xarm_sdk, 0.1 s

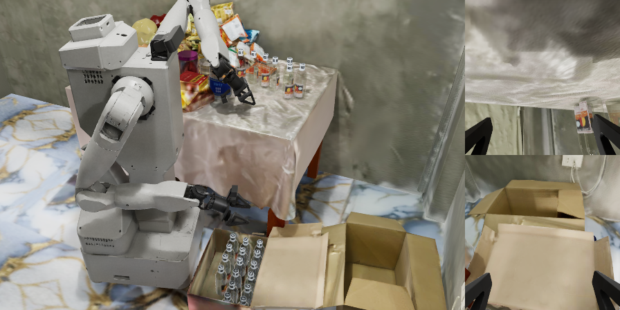R 446 -234 548, 93 2 -36, 2 -100 -3, 89. L 419 265 804, 62 20 -76, -26 96 5, 89. Camera 525 -1473 1678, -9 82 -56, 99 11 0
right.set_servo_cartesian([446.1, -234.0, 547.8, -175.8, -68.6, -3.0])
right.set_gripper_position(844)
left.set_servo_cartesian([419.4, 265.2, 803.6, 176.5, 40.8, -167.2])
left.set_gripper_position(840)

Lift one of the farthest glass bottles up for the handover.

left.set_servo_cartesian([436.1, 283.8, 818.2, 175.8, 44.7, -161.6])
